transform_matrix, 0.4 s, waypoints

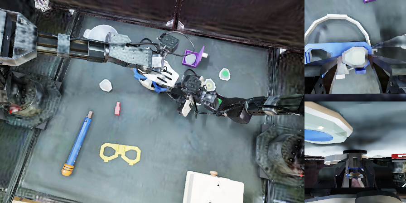R 149 -38 30, 29 83 -47, -94 33 0, 26. L 169 16 72, 22 -18 -96, -36 -93 9, 48. Camera -101 -10 727, 26 5 -96, 21 -98 1
right matrix: -0.157 -0.944 0.289 0.149 -0.443 0.329 0.834 -0.038 -0.883 0.003 -0.470 0.030; gripper: 0.026
left matrix: 0.907 -0.357 0.221 0.169 -0.321 -0.929 -0.183 0.016 0.271 0.094 -0.958 0.072; gripper: 0.048

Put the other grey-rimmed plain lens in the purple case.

right matrix: -0.163 -0.941 0.298 0.149 -0.441 0.339 0.831 -0.038 -0.883 0.004 -0.470 0.030; gripper: 0.000
left matrix: 0.906 -0.358 0.224 0.169 -0.322 -0.929 -0.184 0.016 0.274 0.094 -0.957 0.092; gripper: 0.005
